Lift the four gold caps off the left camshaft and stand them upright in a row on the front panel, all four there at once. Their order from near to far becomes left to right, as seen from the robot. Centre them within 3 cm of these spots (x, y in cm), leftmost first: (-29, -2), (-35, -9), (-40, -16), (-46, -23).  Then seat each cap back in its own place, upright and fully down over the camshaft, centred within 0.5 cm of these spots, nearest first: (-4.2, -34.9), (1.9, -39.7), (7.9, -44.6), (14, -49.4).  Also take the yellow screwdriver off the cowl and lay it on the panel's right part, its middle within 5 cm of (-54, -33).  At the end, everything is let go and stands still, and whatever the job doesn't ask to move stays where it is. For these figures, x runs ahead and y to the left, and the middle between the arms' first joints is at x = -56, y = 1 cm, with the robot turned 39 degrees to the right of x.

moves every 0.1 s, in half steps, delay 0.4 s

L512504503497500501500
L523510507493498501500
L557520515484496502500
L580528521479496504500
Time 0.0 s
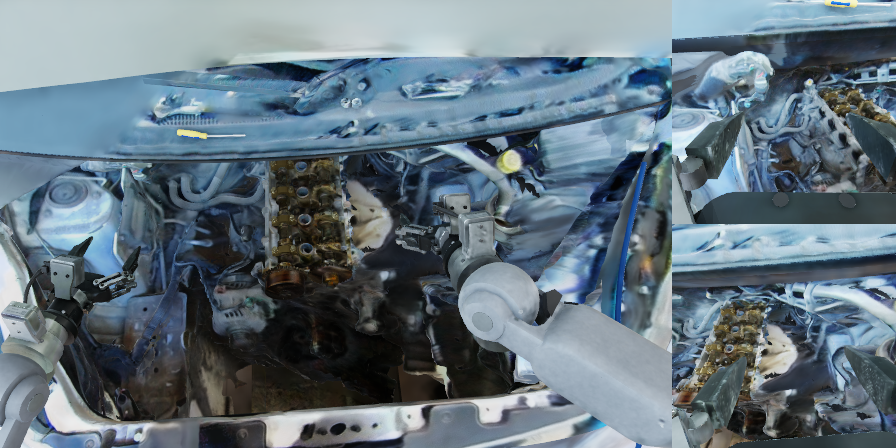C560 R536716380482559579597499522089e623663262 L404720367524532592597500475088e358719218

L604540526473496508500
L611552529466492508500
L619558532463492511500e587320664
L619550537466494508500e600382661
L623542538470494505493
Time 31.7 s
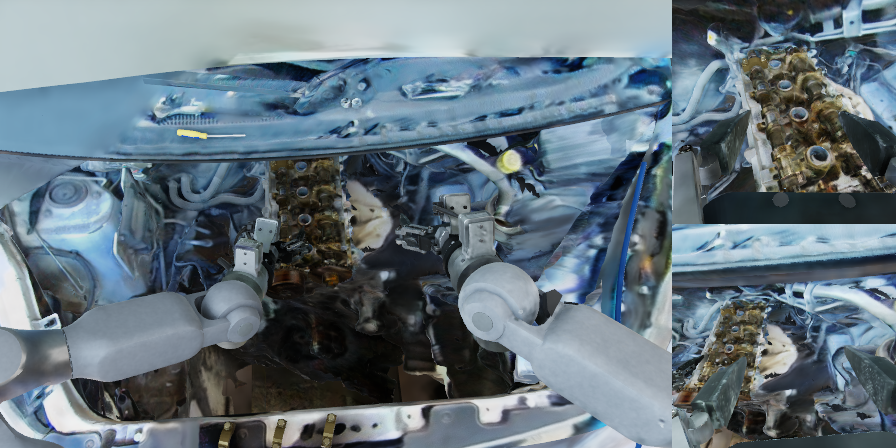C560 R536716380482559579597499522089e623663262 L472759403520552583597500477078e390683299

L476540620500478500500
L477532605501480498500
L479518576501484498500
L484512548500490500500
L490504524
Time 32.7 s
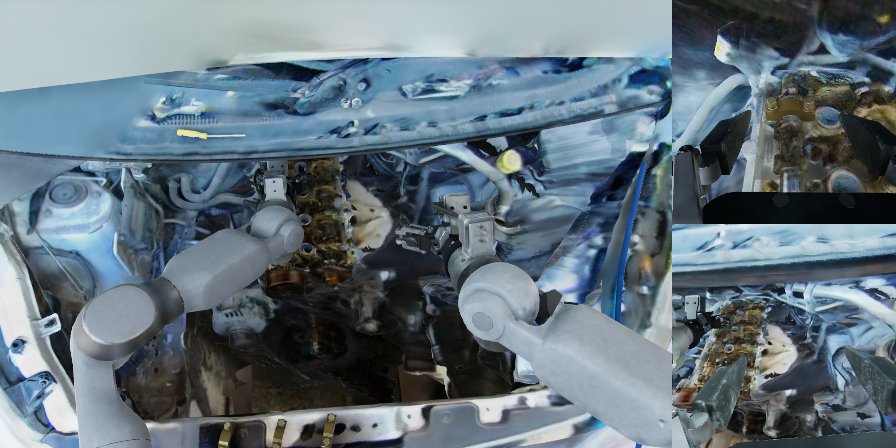C560 R536716380482559579597499522089e623663262 L467774444498551586600500502078e418700317

hold
hold
hold
hold
L499508508
L498516516
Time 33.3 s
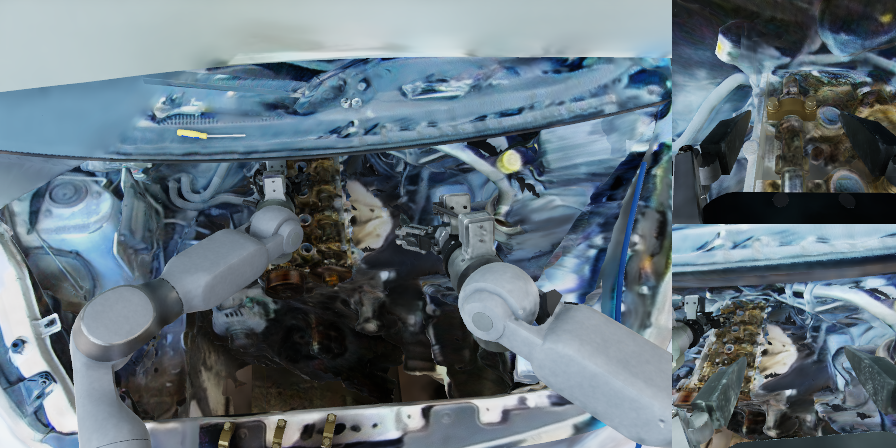C560 R536716380482559579597499522089e623663262 L467774444498552586600500502078e418701317

L497532527
L496540535
L493534527
L490520518
L494508508502500501460
L501506503500500500460e500514500
L502504501500500500468
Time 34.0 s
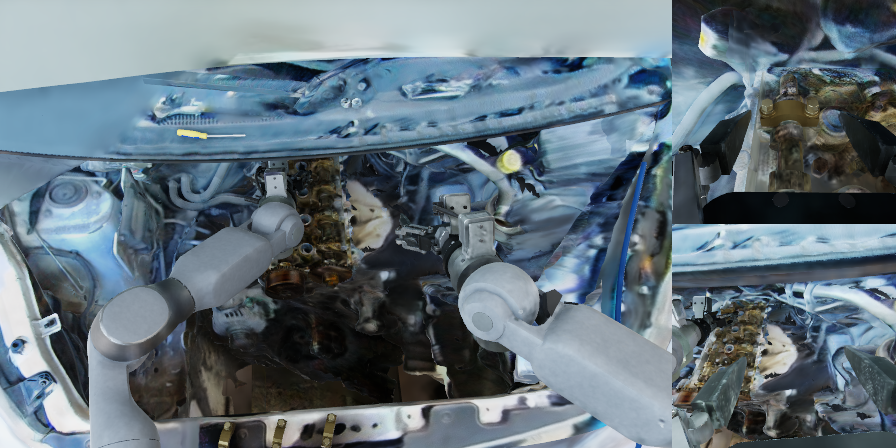C560 R536716380482559579597499522089e623663262 L466780450498552586600499502078e422705318

L500504500500500500484
L498504499500500500484
L498504499500500500484
hold
hold
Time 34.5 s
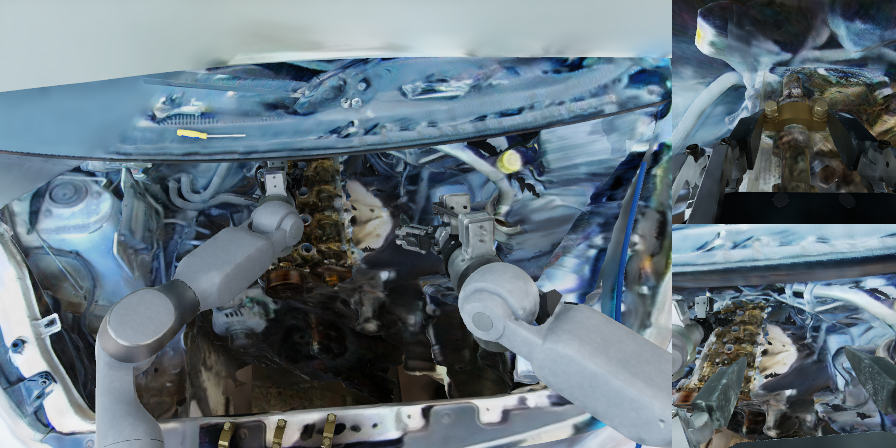C560 R536716380482559579597499522089e623663262 L466781451498551586600500502054e423708318

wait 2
L501490498
L501476498
L503456493
L506436490
L516436452503510499490
L521444418503516499490
L528452386500520500490
L541454372500524500490
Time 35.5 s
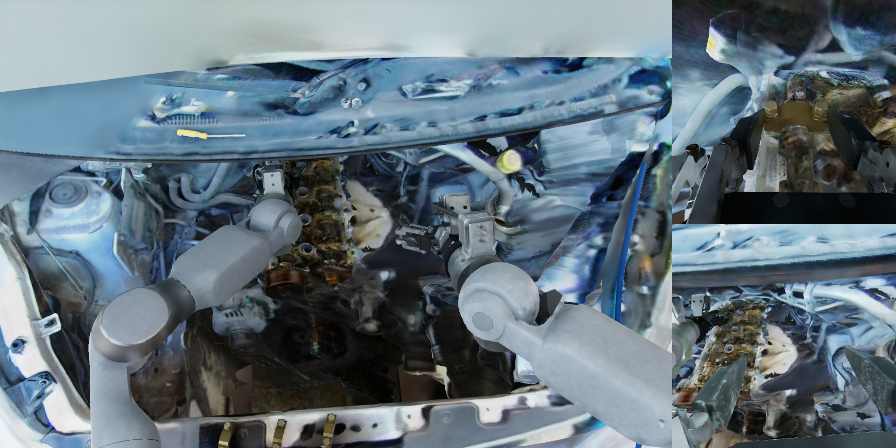C560 R536716380482559579597499522089e623663262 L465775449497552585600500503054e418704316

L539452367500526500490e409460447
L535454365500524500490e417466446
L535454365501524498490
L539452365503524499490
L532456366500524500490
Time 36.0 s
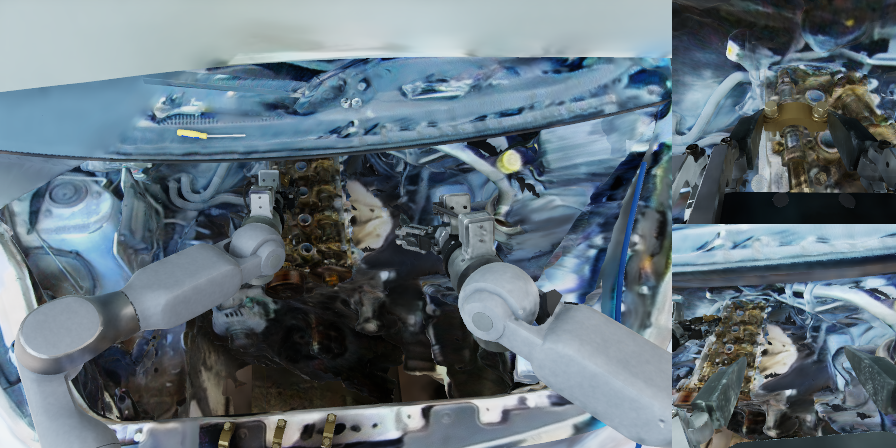C560 R536716380482559579597499522089e623663262 L468765424510552585599500488054e399692308

L537456366500528500490
L540458369503532499490
L545464371503536499490
L550474376500542500490
L552476381500544500490
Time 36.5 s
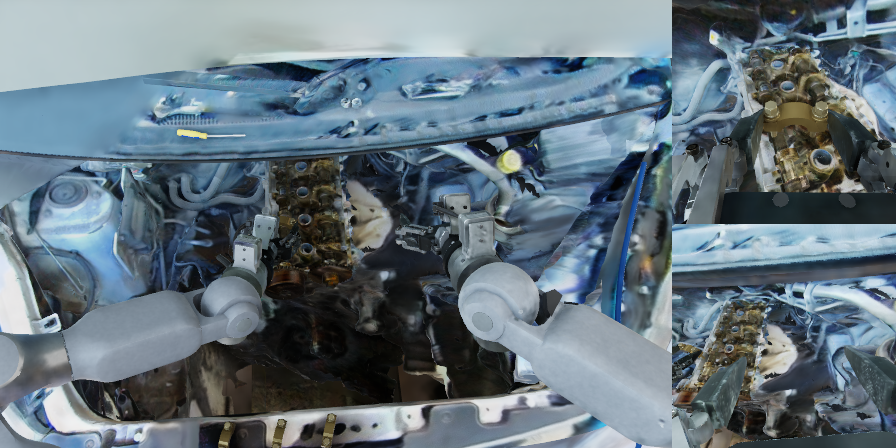C560 R536716380482559579597499522089e623663262 L473755392526552581595500469054e381686292

L553480390502546501490
L557482394502548501490
L553486399500548500490
L552486401503548499490
L552486402503546499490
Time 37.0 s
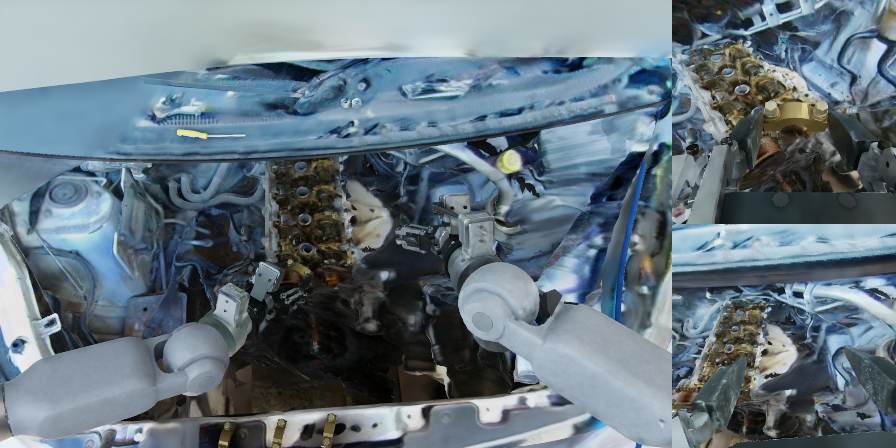C560 R536716380482559579597499522089e623663262 L485749362554552566577499437054e369683277

L553488399500546500490e498484488
L554486401502548501490e506478500
L554486403502548501490
L554488403502548501490
L553488405503548499490
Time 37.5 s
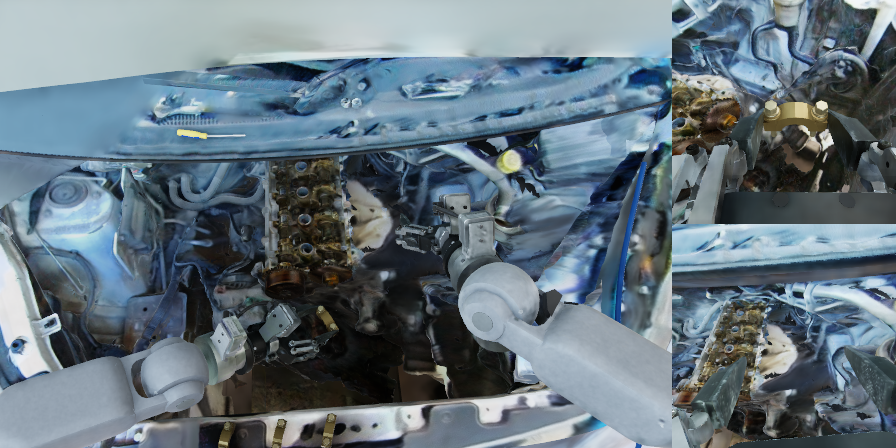C560 R536716380482559579597499522089e623663262 L499747336577551537544499410054e365683269

L554494408503548499490
L554504408502546501490
L547520418502540501490
L540532430503536499490
L523534460500520500490
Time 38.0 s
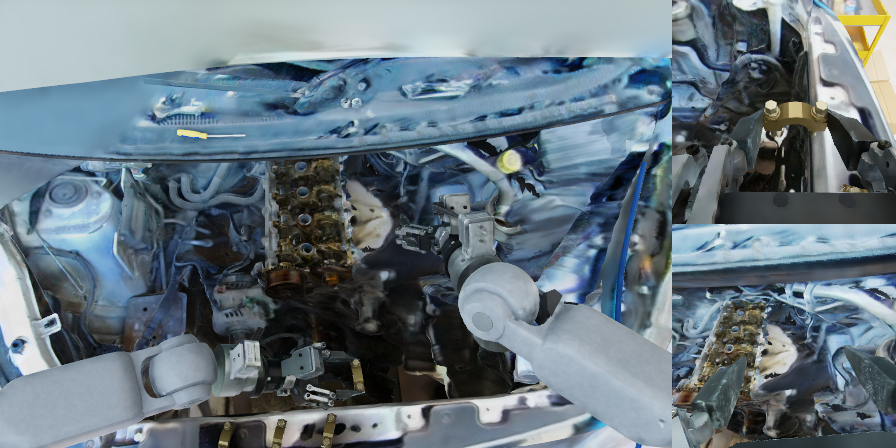C560 R536716380482559579597499522089e623663262 L513746310586551501501499400054e369679275

L511532485500508500490
L503518499
L502506501
hold
hold
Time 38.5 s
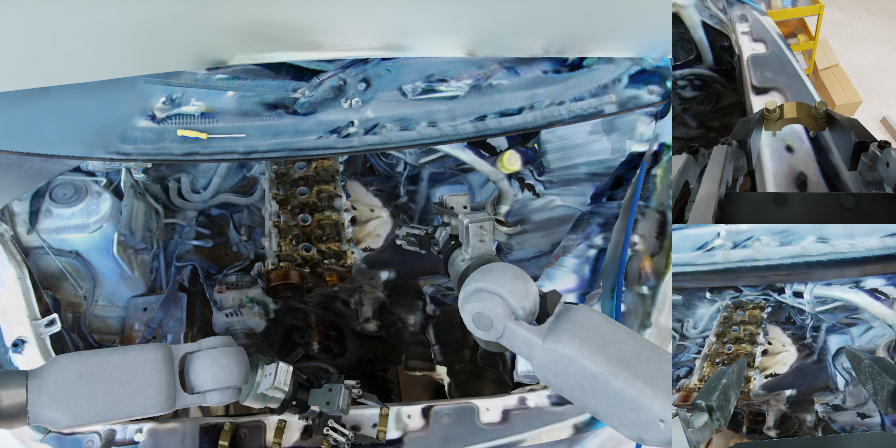C560 R536716380482559579597499522089e623663262 L521752296584551480477500403054e376679286

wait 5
L500508500
L500518500
L499526497
L499528497
L499520497497500501505
L498512499
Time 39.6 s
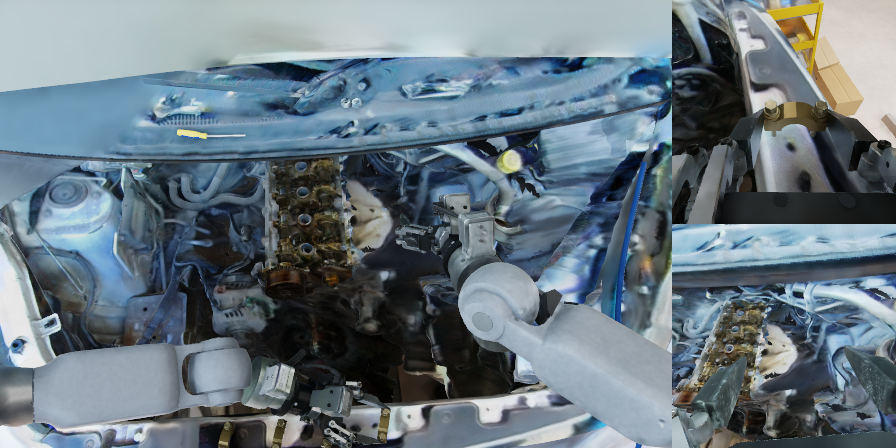C560 R536716380482559579597499522089e623663262 L521754296584551480476501403054e377680287

L500506500498500499509
L499504497
L499504497499500502514
L499504497
L499502497500500500521
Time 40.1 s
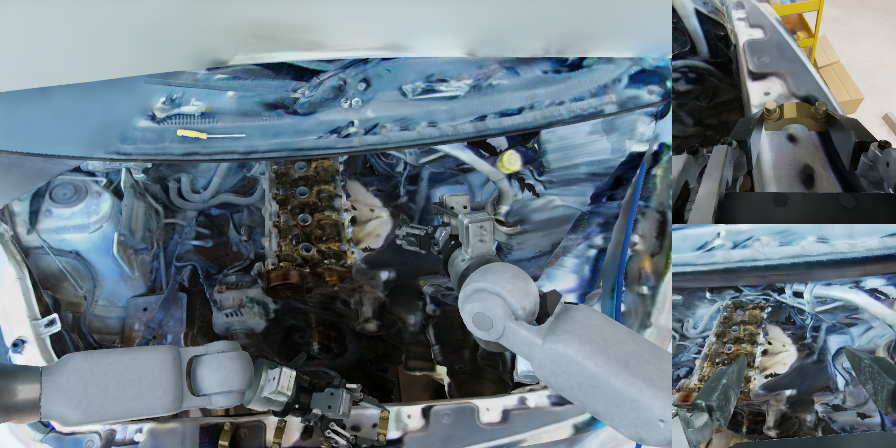C560 R536716380482559579597499522089e623663262 L521758296584551480477500403054e378682289

L499500497500500500514
L499502497500500500509
hold
hold
hold
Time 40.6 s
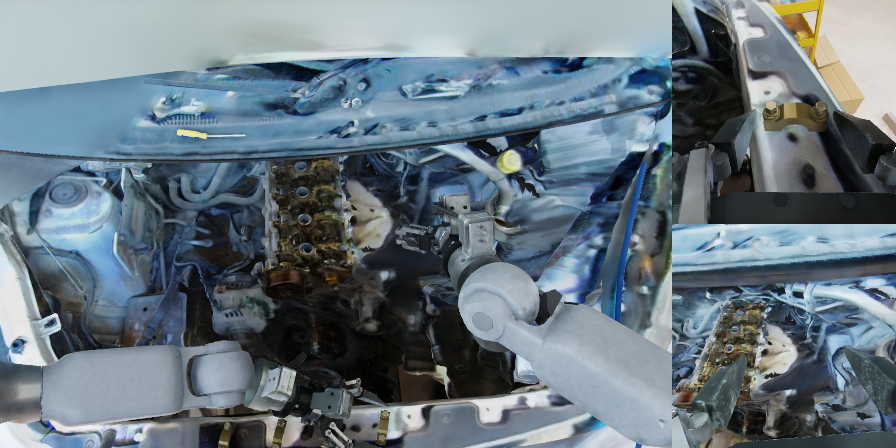C560 R536716380482559579597499522089e623663262 L521758296584551480477500403075e378682289

hold
L500486500
L500472500
L494440508
L487418516504500502500
L462406549508498506500
L441408573512498507500
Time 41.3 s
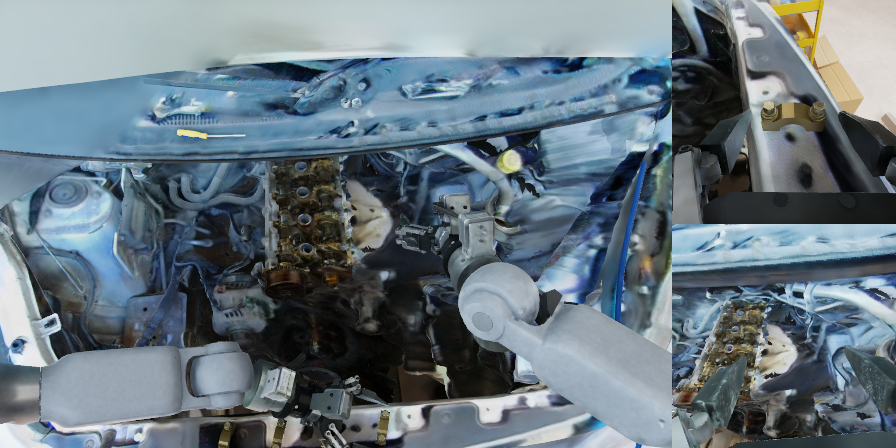C560 R536716380482559579597499522089e623663262 L521756296584551480477500403078e377680286

L427416602514494508500
L421426606514492508500
L420430608516492509490
L418430607515494511490
L418430609515494511486
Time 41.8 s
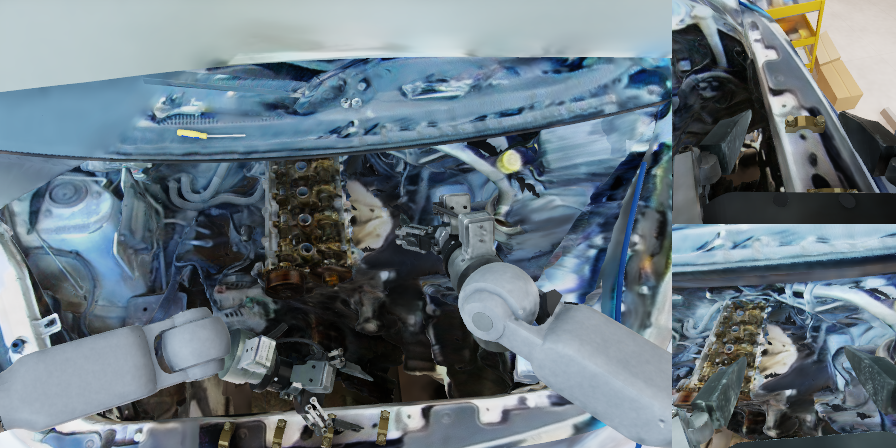C560 R536716380482559579597499522089e623663262 L510737307581556482477503403078e372672276

L417430610516492509491
L416430608514492508487
L417430606513492510491
L417432606515492511487
L417432606515494511491
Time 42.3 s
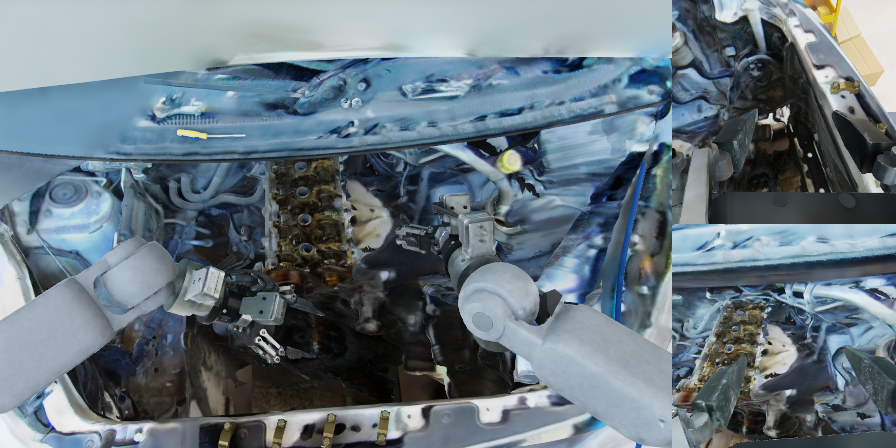C560 R536716380482559579597499522089e623663262 L489721331575565492480512403064e370667269

L416434608513492510488
L417436610515492511492
L416440612515492511489
L416442612515490511492e545464532
L416450617517490511495e552466537
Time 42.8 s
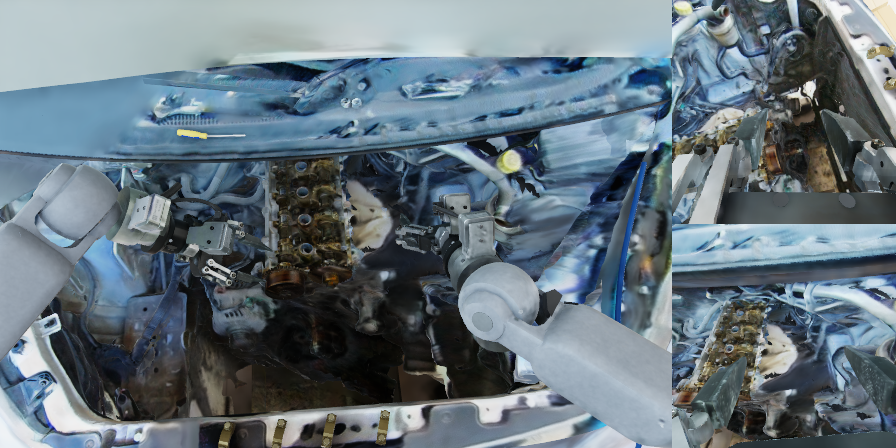C560 R536716380482559579597499522089e623663262 L469706355569573503482521404047e375661271

L416454617518488514500
L420464623518486514500
L426476625518486514500
L439494615516488513500
L449506602514490512500
